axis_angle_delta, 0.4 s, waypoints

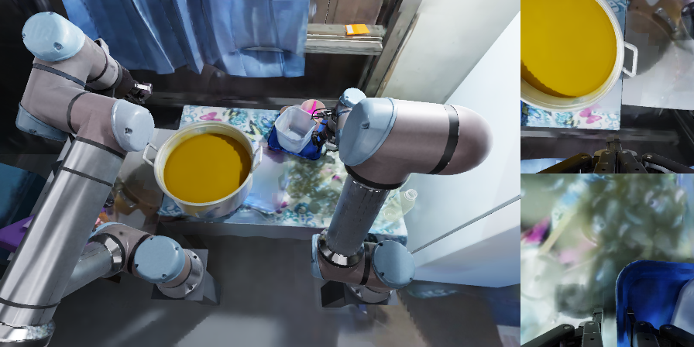R 487 -197 24, 5 15 -99, 30 94 16, 27. L 373 365 427, 46 0 -89, 1 100 0, 1. Camera -163 18 969, 50 3 -87, 2 -100 -2

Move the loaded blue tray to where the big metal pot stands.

right position: 0.0 0.1 -0.1; gripper: 0.0
left position: 0.0 0.0 0.0; gripper: 0.0
